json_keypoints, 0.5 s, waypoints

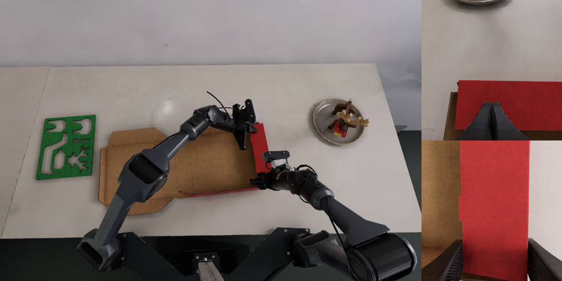R 216 -209 59, 24 20 -95, 9 -98 -18, 53. L 385 -171 93, 7 -73 -68, -100 -9 0, 0. Camera 7 -11 956, 37 -1 -93, -2 -100 0
{"right": {"points": [186.5, -232.2, 172.6, 212.6, -172.8, 65.2, 219.2, -244.5, 52.2]}, "left": {"points": [377.1, -82.9, 174.5, 375.2, -171.9, 93.4, 395.2, -170.0, 93.4]}}

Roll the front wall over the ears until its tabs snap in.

{"right": {"points": [186.5, -232.2, 172.6, 213.1, -178.6, 64.2, 218.7, -238.7, 53.2]}, "left": {"points": [387.7, -83.1, 149.1, 378.5, -175.9, 72.9, 398.5, -175.9, 73.1]}}
